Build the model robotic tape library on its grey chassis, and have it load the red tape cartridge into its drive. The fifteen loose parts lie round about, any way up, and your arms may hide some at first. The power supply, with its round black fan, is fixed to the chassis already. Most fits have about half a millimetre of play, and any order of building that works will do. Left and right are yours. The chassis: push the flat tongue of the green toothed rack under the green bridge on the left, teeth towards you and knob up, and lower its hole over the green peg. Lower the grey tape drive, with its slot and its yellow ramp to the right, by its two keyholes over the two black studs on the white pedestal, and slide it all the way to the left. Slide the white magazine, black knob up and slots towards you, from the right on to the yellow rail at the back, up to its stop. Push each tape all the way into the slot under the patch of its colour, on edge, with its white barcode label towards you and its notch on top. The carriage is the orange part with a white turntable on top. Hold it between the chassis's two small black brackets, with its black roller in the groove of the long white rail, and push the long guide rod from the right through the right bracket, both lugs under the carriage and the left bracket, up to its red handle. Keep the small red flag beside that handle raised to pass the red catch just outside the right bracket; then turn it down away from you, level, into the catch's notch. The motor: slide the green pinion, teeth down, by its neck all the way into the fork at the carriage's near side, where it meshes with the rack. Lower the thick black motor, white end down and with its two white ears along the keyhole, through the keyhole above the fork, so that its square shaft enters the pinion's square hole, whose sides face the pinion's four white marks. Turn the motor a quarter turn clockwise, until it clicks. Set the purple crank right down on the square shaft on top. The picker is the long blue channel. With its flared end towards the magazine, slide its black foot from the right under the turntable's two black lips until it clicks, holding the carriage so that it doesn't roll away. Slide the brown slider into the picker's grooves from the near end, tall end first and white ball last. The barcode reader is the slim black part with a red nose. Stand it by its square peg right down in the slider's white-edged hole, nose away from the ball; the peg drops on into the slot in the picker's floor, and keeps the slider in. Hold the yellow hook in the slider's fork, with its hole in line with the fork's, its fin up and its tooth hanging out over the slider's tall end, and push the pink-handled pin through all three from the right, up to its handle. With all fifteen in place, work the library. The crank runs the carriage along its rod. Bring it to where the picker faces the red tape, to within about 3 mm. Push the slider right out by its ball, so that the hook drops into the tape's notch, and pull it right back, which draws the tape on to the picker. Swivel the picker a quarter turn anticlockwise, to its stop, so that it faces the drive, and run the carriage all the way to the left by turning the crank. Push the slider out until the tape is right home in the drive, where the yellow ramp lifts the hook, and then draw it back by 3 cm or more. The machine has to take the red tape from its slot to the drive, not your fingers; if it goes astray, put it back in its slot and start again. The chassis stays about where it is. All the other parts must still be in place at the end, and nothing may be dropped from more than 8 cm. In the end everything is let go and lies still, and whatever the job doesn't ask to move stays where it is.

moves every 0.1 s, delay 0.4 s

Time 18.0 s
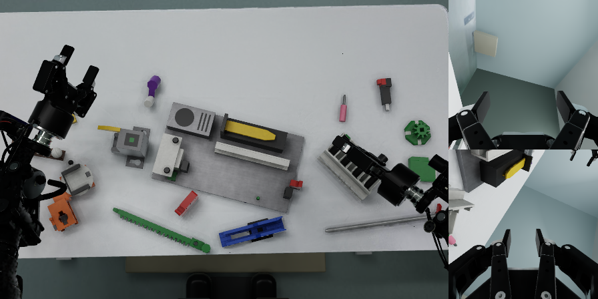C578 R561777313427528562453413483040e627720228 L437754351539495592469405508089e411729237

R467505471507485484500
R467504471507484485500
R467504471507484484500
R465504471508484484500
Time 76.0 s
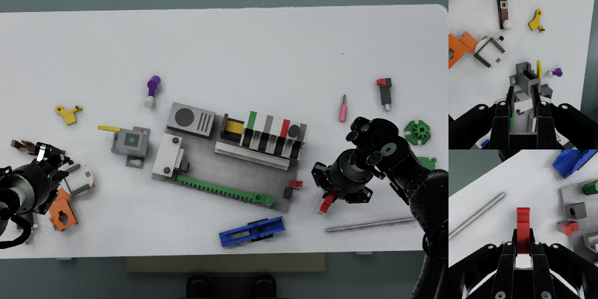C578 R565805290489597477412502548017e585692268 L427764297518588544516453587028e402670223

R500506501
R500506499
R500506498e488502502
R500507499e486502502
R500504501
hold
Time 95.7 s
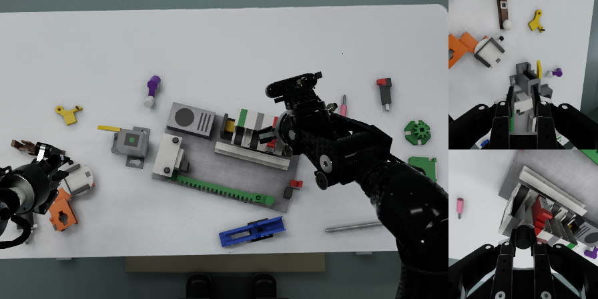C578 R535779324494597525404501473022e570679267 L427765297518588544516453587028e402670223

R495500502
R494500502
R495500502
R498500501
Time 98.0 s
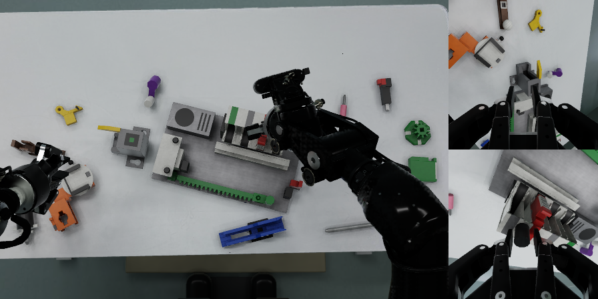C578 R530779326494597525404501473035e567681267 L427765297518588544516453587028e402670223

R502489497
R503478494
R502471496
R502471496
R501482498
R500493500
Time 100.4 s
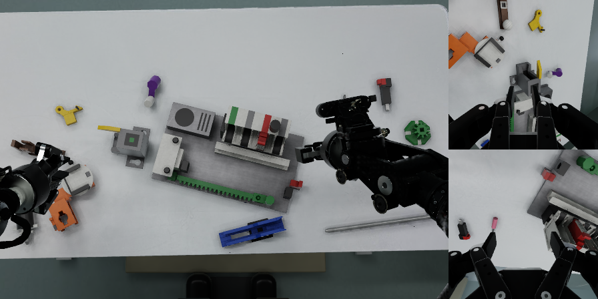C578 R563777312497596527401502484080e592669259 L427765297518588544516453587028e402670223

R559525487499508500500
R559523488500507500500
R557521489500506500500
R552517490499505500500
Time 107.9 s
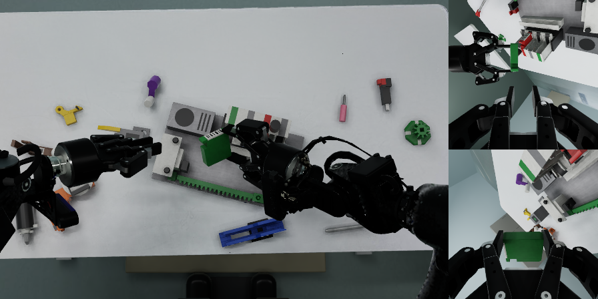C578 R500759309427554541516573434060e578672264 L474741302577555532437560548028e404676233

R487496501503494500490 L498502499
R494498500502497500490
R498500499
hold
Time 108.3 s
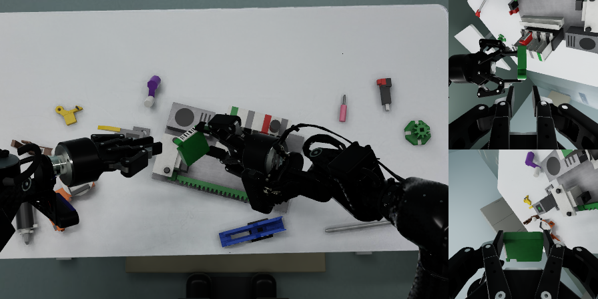C578 R490755309422552534528578443060e574673265 L474741302577555532437561548028e403676233

hold
hold
hold
hold
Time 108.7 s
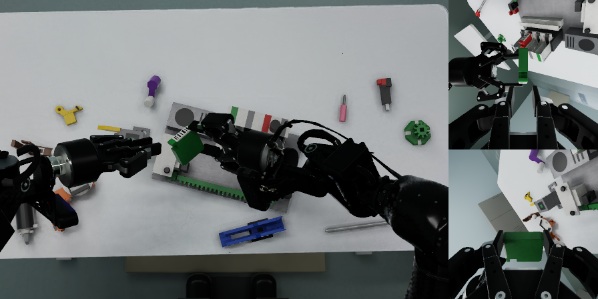C578 R489755309421552533529579445060e573673265 L474741302577555532437561548028e403677233

L507505504
L513509506
L514509506
L511507505
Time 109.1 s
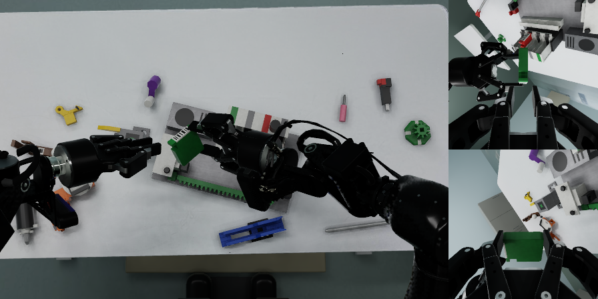C578 R489755309421552533529579446060e573673265 L474741302577555532437561548028e403677234

L509506505
L508505504500501500500
L507504504e500509505
L505502503e498509502
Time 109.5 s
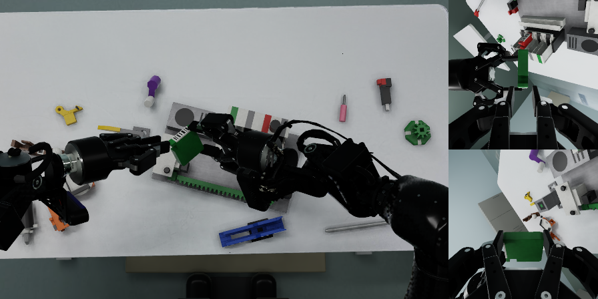C578 R489755309421552533529579446060e573673265 L478745304577555532437560548028e405678237

L503505501
L504505502
L506503503
L504502503500500499472
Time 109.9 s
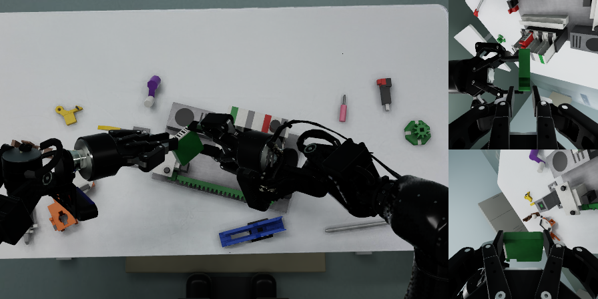C578 R489755309421552533529579446060e573673265 L481746305577555532437561549028e406680239

L501500502500500499472
L500500501500500500484
L500499501500500500484
L500499501500500500484
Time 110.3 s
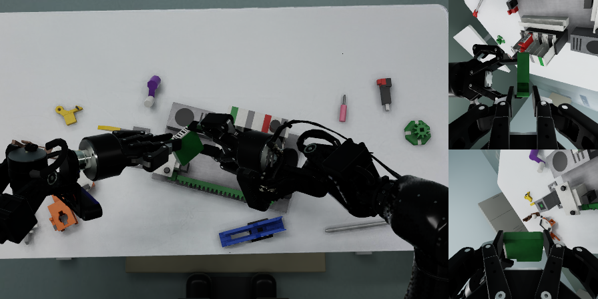C578 R489755309421552533529579446060e573673265 L482748306577555532437561549017e406681240

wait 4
R500500500500500500514
R500500500500500500514
R500500500500500500511
hold
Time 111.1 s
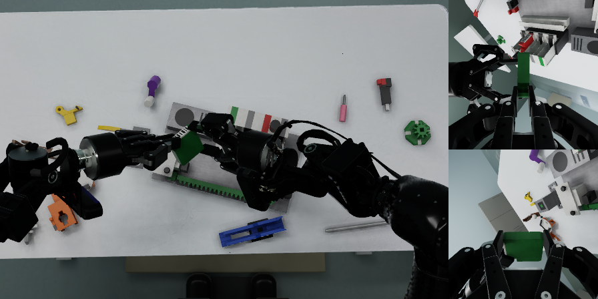C578 R489755309421552533529579446060e573673265 L482748306577555531437561549017e406681241

hold
hold
hold
R510494496
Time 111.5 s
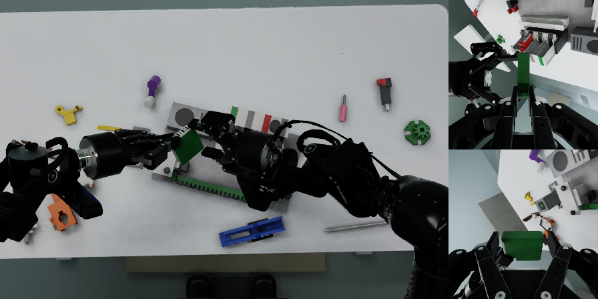C578 R489755309421552533529579446072e574673264 L482747306577555532437561549017e406681241

R520487492
R525483494
R525482494
R515488497
R505494501
hold
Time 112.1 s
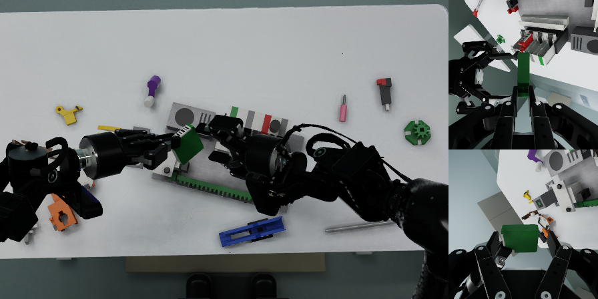C578 R495751306421552532530579446072e577669263 L482747306577555532437561549017e406681241

hold
hold
R509501505500504499500 L503502495502504503490
R518501509500508498500 L506504491503508506490
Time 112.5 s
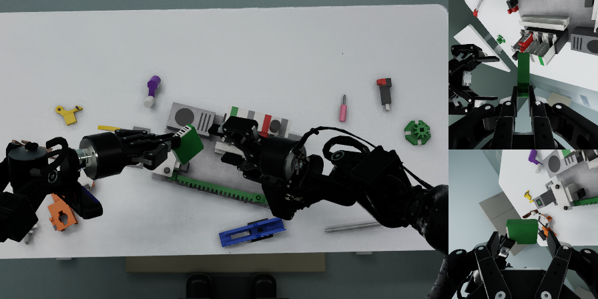C578 R499748305421552533529579446072e582666260 L482747306577555531437561549017e407681241

R532502516500514497500 L510509484505514511490
R541502519500517496500 L511512479506518515490
R548503518499519495500 L511514478507521516490
R550503517498520495500 L509515479508522516490
R551504514497520495500 L506516479508523516490
R551504511496520496500 L504515481509524516490
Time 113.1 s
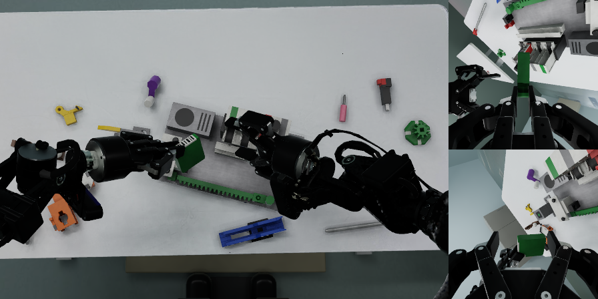C578 R510750311431555546523577441072e585663258 L485751300573565522439547564017e409679243

R552505507495519496500 L501515484510524516490
R553506505494519496500 L500515486510524516490
R552507501493520497500 L498514489510524515490
R551507498492520498500 L497514491511525515490
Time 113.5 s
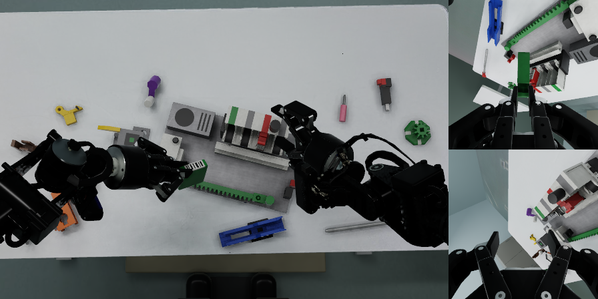C578 R531752317451562561509573432072e591660254 L487758292561579509456524587017e415676247

R550508494491519498500e521499487 L496513494511525515490
R550508492490519499500e521500487 L497512495511526514490
R548509488489519501500 L496511499511526514490
R548509488489519500500 L496511501511526514490
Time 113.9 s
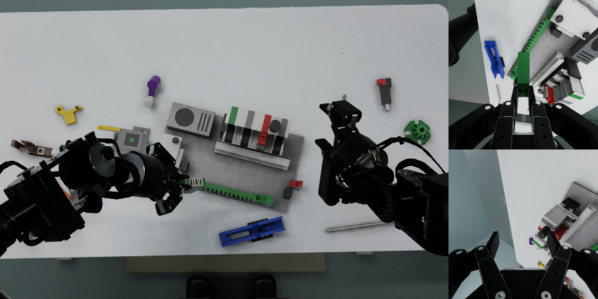C578 R553756318472571565491565425072e597658249 L485764288543590504487501599017e422672251

R545508486489518501500 L498510504512526514490
R542508484489517502500 L500509505512526513490e532487505
R536507484489516502500 L502508507512527512490e534487504
R530506485490514502500 L503507510512527513490
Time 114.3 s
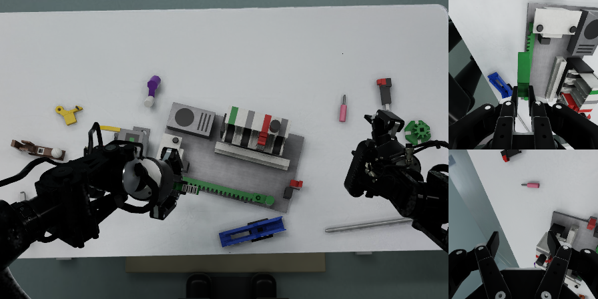C578 R574760313490582557470552420072e603657244 L483769287526596507526486595017e431668254

R523505487492511502500 L506506510512527512490
R519504489493509502500 L508506510512527511490
R514503492495507502500 L510507510511527511490
R511502495497505501500 L512507510511526511490
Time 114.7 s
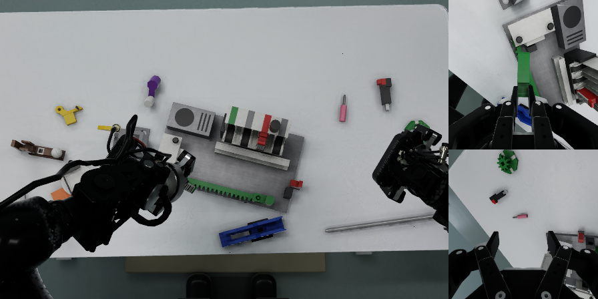C578 R589764306499590544451537421072e607657241 L484772291513598518563478574017e442665255

R506501497499503500500 L516507509511526510490
R503500500 L518507508511527510490
L519507507511526509490
L520507506511525509490
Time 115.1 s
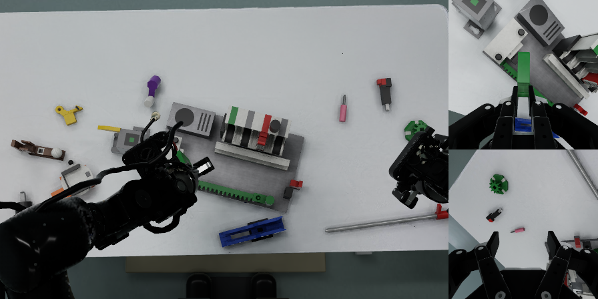C578 R595766302500593536443530424072e609658239 L488775295507595531590480540017e453664257

L519508503509522507490e510513506
L518508501507519506490e503515508
L513512502504512504490
L512513506504510503490
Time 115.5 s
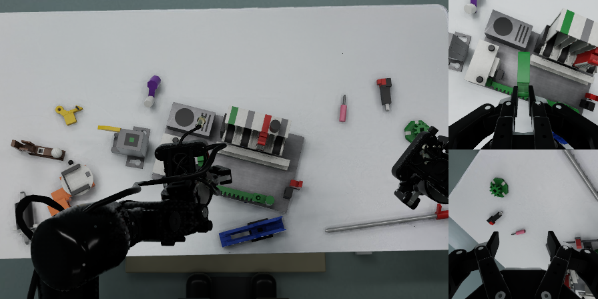C578 R595766302501593537442530425072e609658239 L495777299509590543599490501017e463666257

L508512510503506501490e497518509
L505511510e490519510
L500507507
L500502503
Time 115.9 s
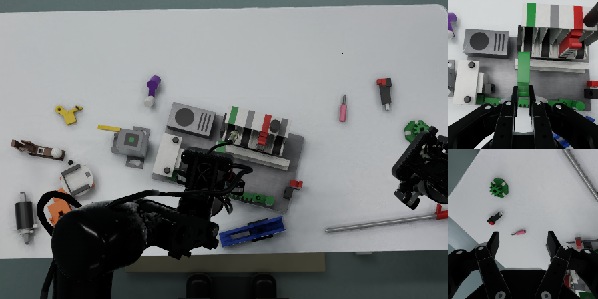C578 R595766302501593537442530425072e609658239 L502781300513587548597498478017e466671259

L500500502
L500499502
L500499502
L500499502
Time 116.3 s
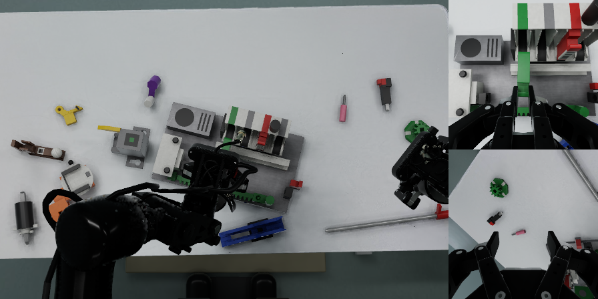C578 R595766302501593537442530425072e609658239 L503784302514586548597498476017e466676261

L500499502
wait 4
L501500504
L502501508
L502501510
L502502509e494508504
L502502505e492508504
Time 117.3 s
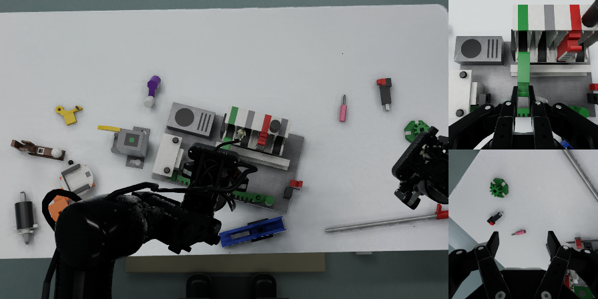C578 R595766302501593537442530425072e609658239 L503784303514586549597498476017e465676262

L501502503
L501501505
L501500506
L502500505
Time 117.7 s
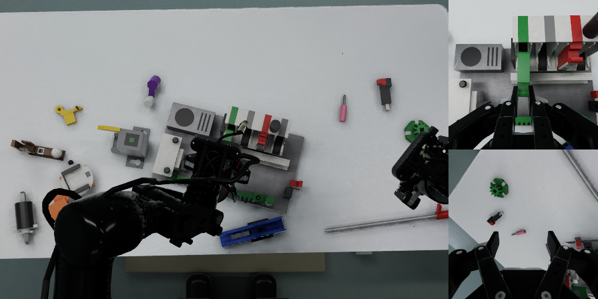C578 R595766302501593537442530425072e609658239 L504784307514586549597498476017e464678262

L502501505
L502501506e496506502
L501501503e496505502
hold
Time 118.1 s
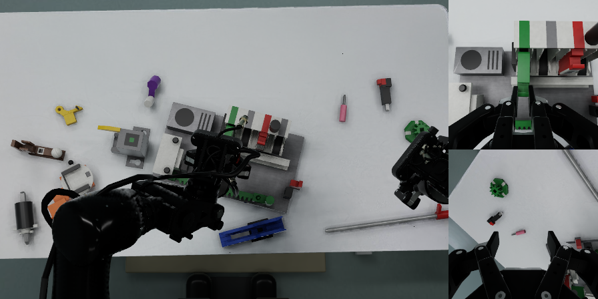C578 R595766302501593537442530425072e609658239 L504784309514586549597498477017e463679263

hold
hold
L501501503
L502501507
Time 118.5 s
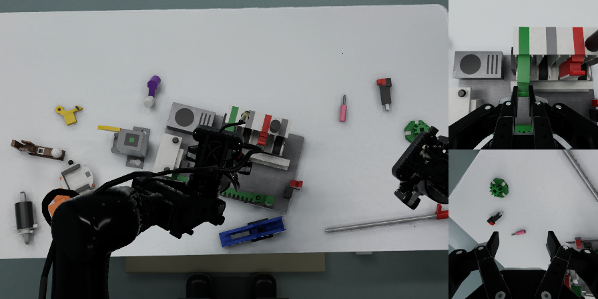C578 R595766302501593537442530425072e609658239 L505784311514586549597498476017e463681264

L503500510
L503500510
L502500506
L501501504
L501501505
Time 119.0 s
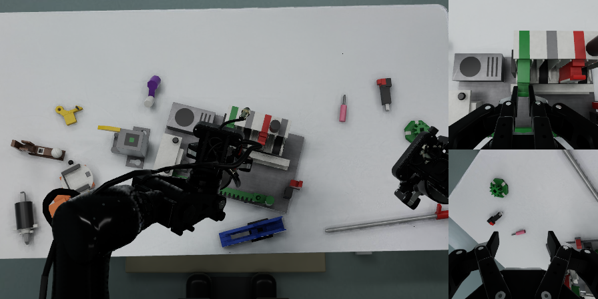C578 R595766302501593537442530425072e609658239 L505784314514586549597498476017e463681264

L501501505e496507502
L501501506e496507502
L500501506
L500500505
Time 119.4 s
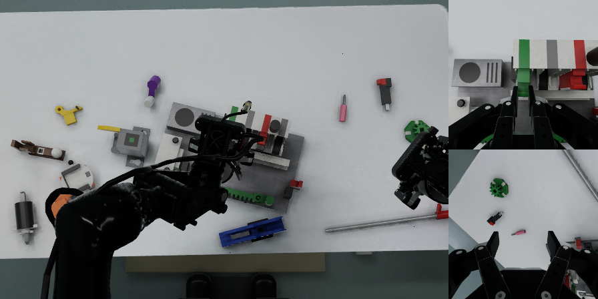C578 R595766302501593537442530425072e609658239 L506784316514586549597497476017e463683264

L500500503
L499500502
L499500502
L500500502
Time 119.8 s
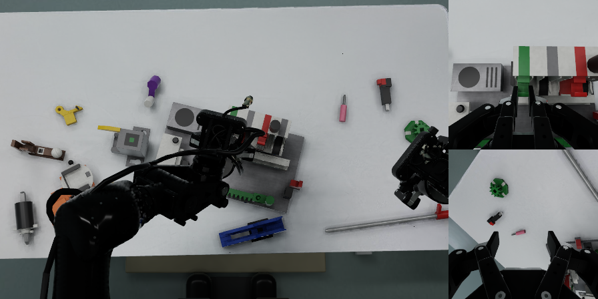C578 R595766302501593537442530425072e609658239 L507784318514586548597497476017e462684264

L500500502
L499500502
L499500502
L499500502
L500500502
L500500502
L499500502
L499500502
L499500502
L500500502501499500514
L500500502501499500514
L499501502500500501511
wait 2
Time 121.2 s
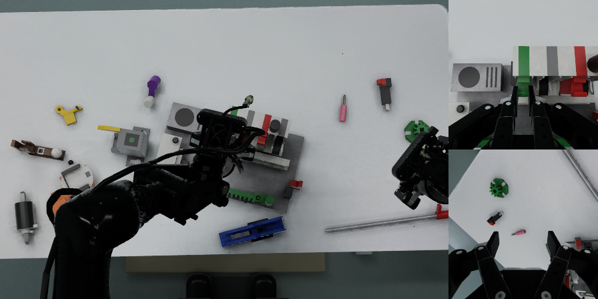C578 R595766302501593537442530425072e609658239 L507784318514586548597497476018e462684264

hold
hold
L499490494
L498480489
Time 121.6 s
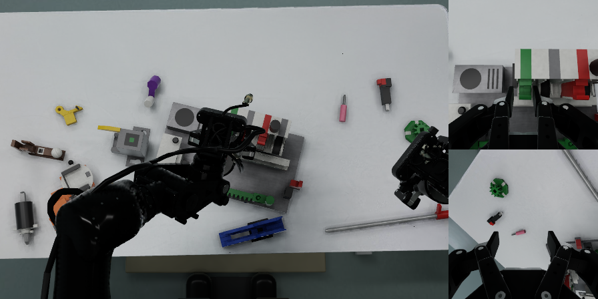C578 R595766302501593537442530425072e609658239 L506784319514586549597498476029e462683264

L497474489
L496474489
L497484494
L499493500
L500498501
hold
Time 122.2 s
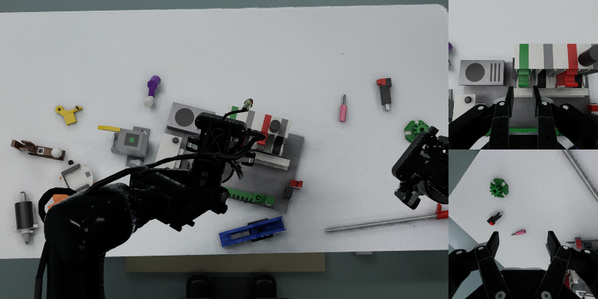C578 R595766302501593537442530425072e609658239 L505777313513587548597498476029e461678263

hold
L493500497499495497540
L486502494497491495540
L474505489494486493539
L467506486493481491520
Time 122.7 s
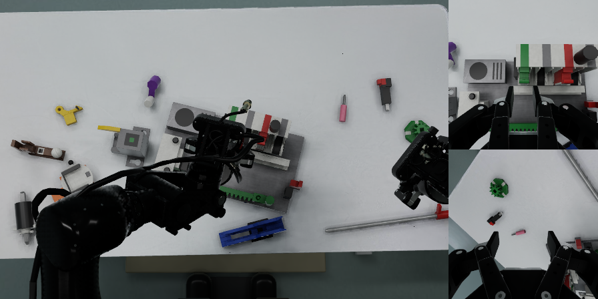C578 R595766302501593537442530425072e609658239 L505775313513586549597498476029e458675262

L462507485492478489508e471495495
L461507484491478489500e470495493
L461505486492478489500
L461506485492478489500
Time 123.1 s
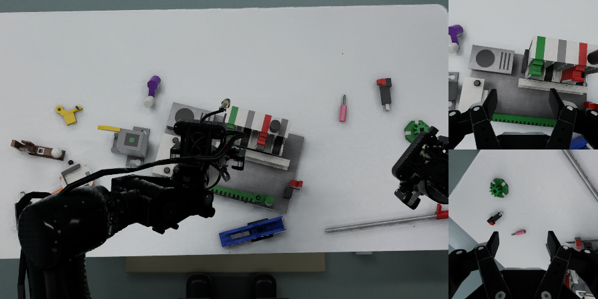C578 R595766302501593537442530425072e609658239 L496776309513588545599487496079e451675262

L459508484491478489500
L460508484491477488500
L460508484491477488500
L460508483491477489500
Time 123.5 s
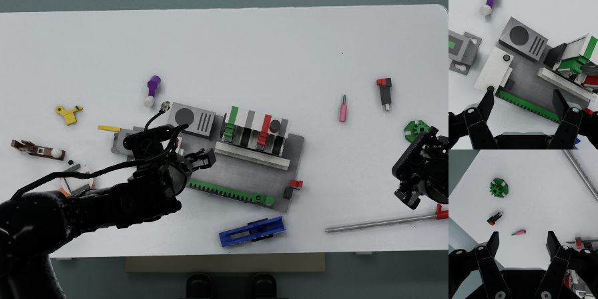C578 R595766302501593537442530425072e609658239 L480779303514592538592474530080e437674259

L459507484492477489500
L460507484492477489500
L460507484491477489500
L460507485492477489500
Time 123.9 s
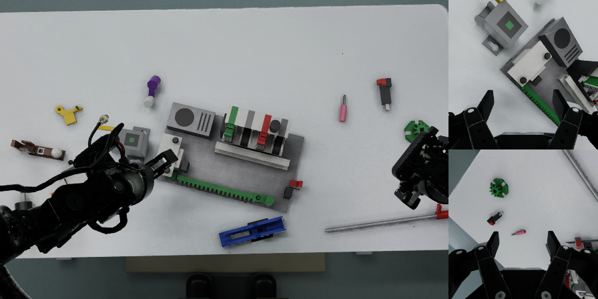C578 R595766302501593537442530425072e609658239 L465783296518593530572466561080e421677252

L458507485492477489500
L458508484492477489500
L457508484492477490500
L458508483491477489500
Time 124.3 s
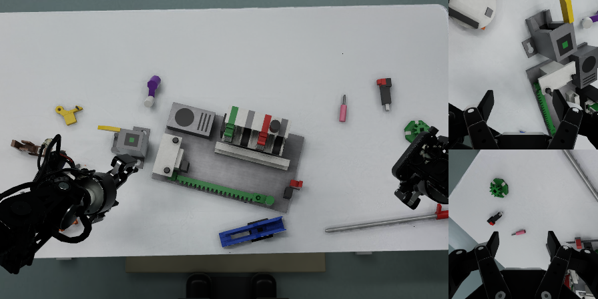C578 R595766302501593537442530425072e609658239 L449785289525594525542466584080e409679242

L458508484491477489500
L457508484491477490500
L459508483491477491500
L460509483492478491500
